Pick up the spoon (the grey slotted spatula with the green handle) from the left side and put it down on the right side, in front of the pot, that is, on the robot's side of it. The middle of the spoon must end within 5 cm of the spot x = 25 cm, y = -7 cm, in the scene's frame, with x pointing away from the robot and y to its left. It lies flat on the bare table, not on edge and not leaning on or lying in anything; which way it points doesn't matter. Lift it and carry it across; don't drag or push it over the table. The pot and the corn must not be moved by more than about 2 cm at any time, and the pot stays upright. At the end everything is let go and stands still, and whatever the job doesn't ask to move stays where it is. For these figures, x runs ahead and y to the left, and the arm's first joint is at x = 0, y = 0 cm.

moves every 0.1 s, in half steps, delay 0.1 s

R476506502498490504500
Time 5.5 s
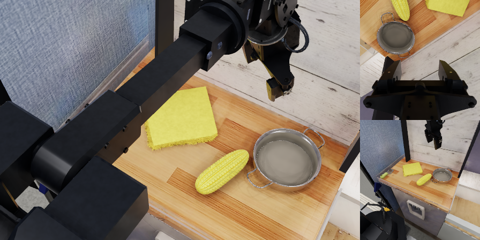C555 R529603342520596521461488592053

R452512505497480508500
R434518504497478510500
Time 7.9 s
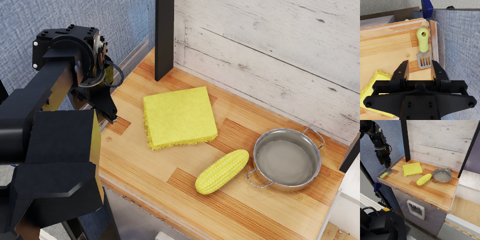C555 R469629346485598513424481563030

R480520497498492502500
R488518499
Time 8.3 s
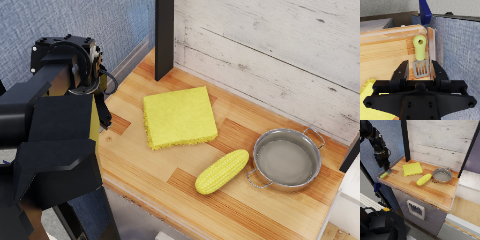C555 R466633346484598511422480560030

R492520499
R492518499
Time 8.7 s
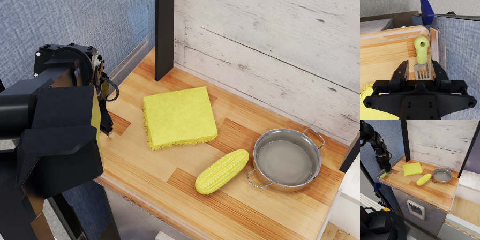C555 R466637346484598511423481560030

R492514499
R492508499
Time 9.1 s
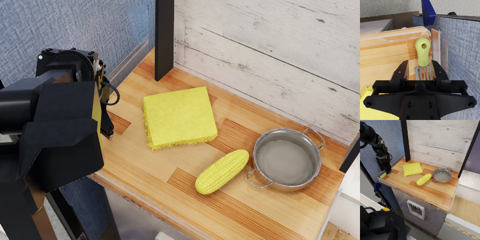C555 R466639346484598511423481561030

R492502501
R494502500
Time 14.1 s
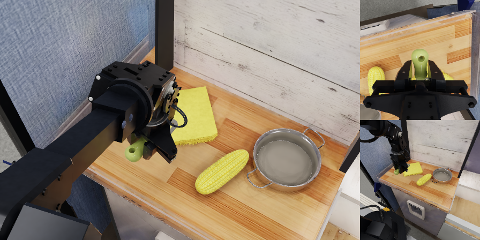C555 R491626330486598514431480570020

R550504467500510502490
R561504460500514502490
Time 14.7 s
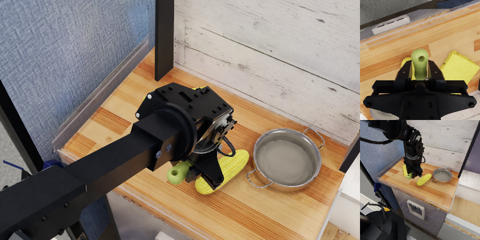C555 R506627321488598515436481575020

R538510471498512504490
R538518475498510504490
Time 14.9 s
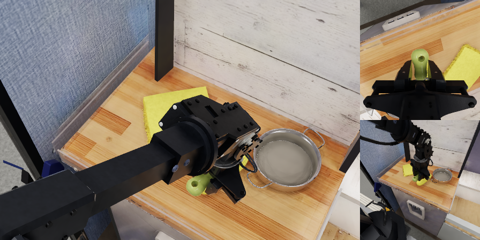C555 R512627317489598516439480577020

R548524471500508504490
R558528464500514502490
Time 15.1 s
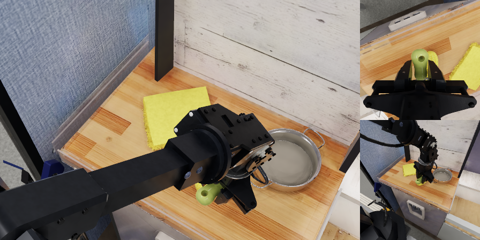C555 R515629314487598515441480578020

R541518477500512502490
R527530488500506502490
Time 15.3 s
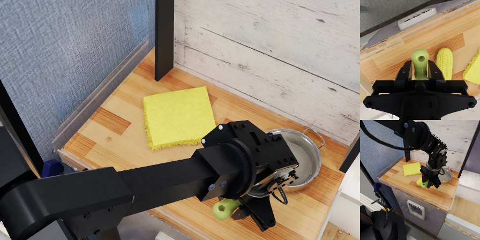C555 R521631310487598515444480581020

R520544493
R515546491
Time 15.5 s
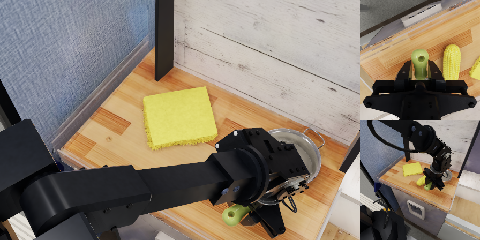C555 R523634310488598516444480581020

R511538491
R504524494
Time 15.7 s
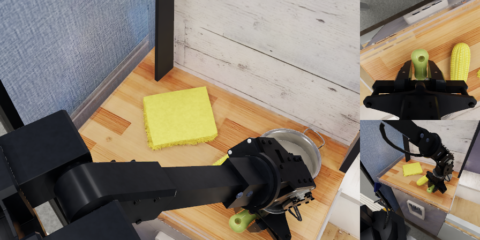C555 R526637309488598516444480581020

R498522498
R498524500
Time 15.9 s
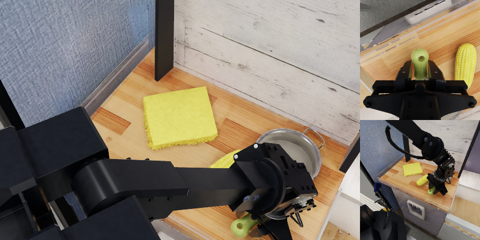C555 R526639308488598516445480581020

R496524498
R494522498
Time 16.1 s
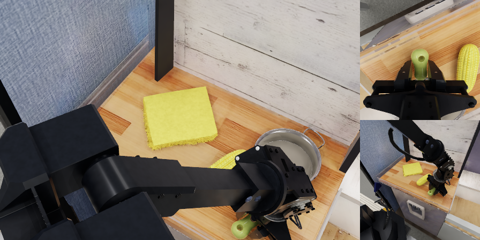C555 R526641308488598516444480581020

R496522500
R496522500
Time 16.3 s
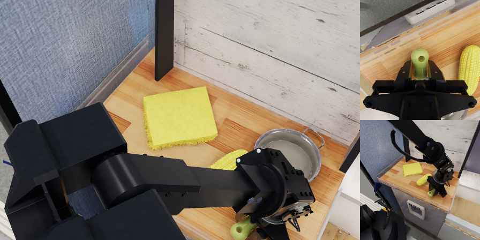C555 R526643308488598516445480581020

R494520498
R494516498
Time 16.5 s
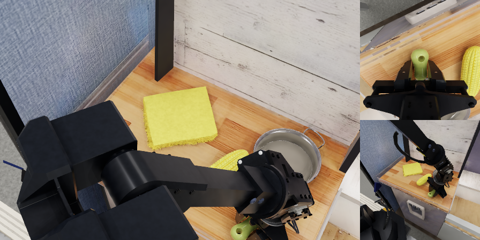C555 R526644308488598516445480581020

R496510500
R498506500
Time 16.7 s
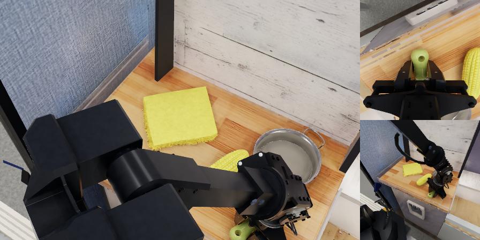C555 R526645308488598516445480581020

R496506500
R496506500
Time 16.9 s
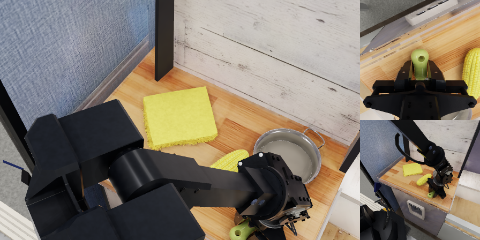C555 R526645308487598516445480581020

R498504500
R496504500
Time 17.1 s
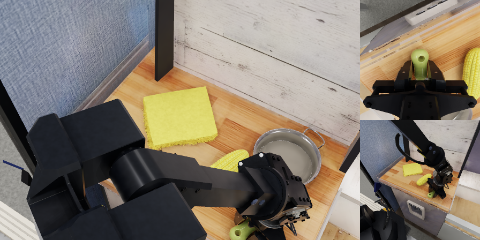C555 R526646308487598516445480581020

hold
R498500500500500500514
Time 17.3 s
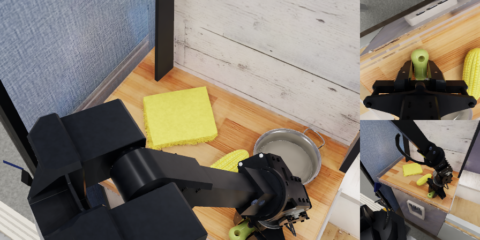C555 R526646308487598516445480581020

R500500500500500500513
R500500500500500500509
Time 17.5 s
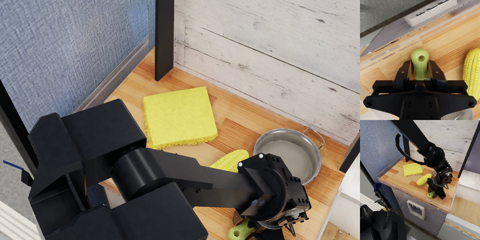C555 R526646308487598516445479581027

hold
hold
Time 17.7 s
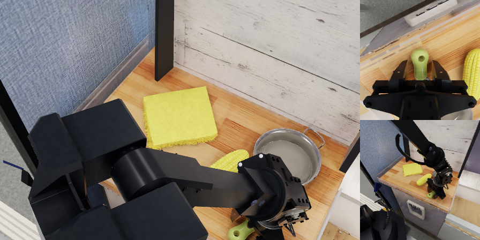C555 R526646308487598516445479581032

hold
R500484500
R500468500
R502444500
R504424502
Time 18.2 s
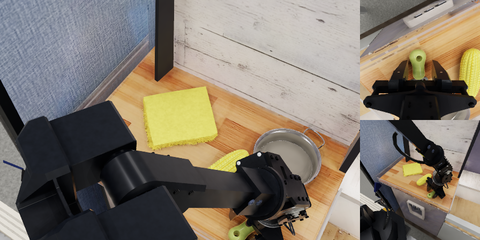C555 R525643308485598516447478582032

R508418501502500496521
R506422502502500496521
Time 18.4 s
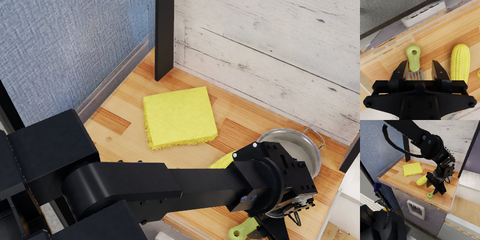C555 R525635309485597517447477582037

R506442502500500496511
R506458500
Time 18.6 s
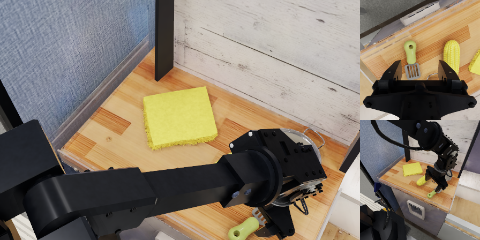C555 R525629309485597517447477581052

R504476498
R504488500
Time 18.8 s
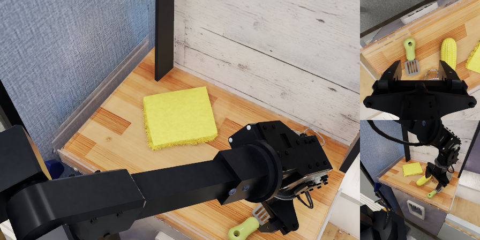C555 R525626309485597517446477581052

R502494500
R502494498
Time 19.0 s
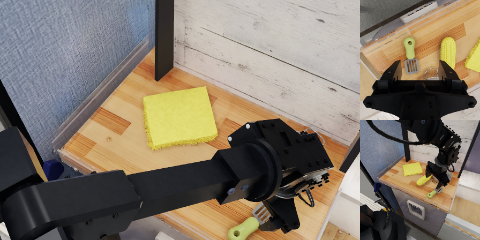C555 R525625309486597518446477581052

R502496498
R504494498
R502494500
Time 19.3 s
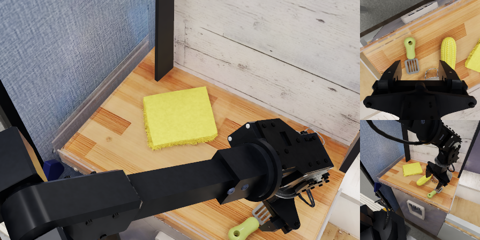C555 R525625309486597517446478581052

hold
hold
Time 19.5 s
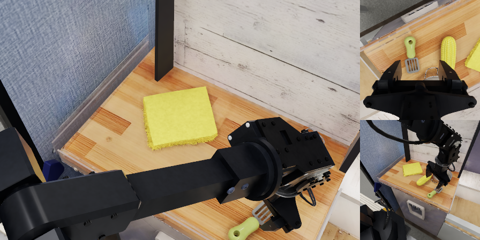C555 R525625309486598517446478581052

hold
hold
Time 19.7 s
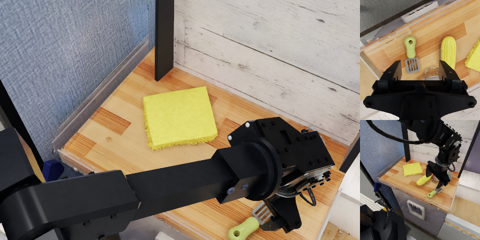C555 R525625309486598517446478582052

hold
hold
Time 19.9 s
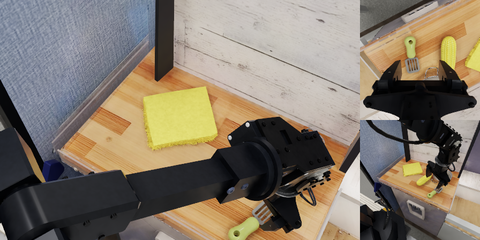C555 R525625309486598517446478582052

hold
hold
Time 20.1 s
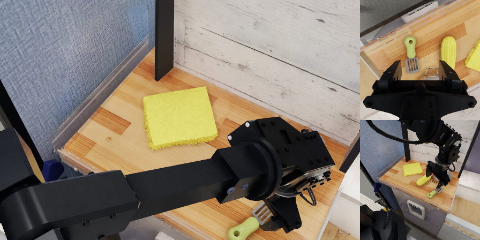C555 R525625309486598517446478582052

hold
hold
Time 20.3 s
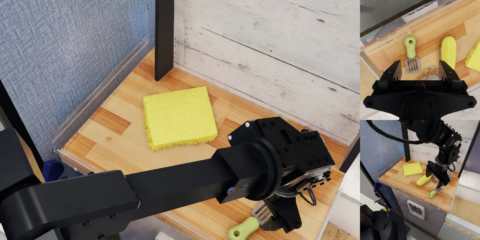C555 R525625309486598517446478582052

hold
hold
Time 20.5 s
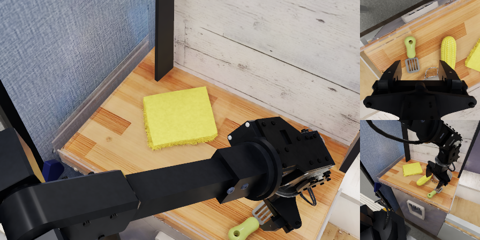C555 R525625309486598517446478582052

hold
hold
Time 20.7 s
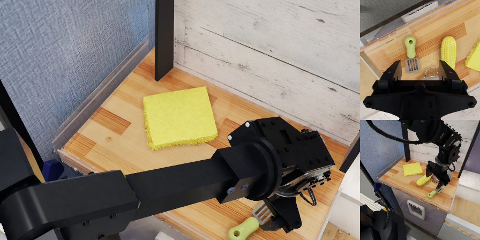C555 R525625309486598517446478582052

done
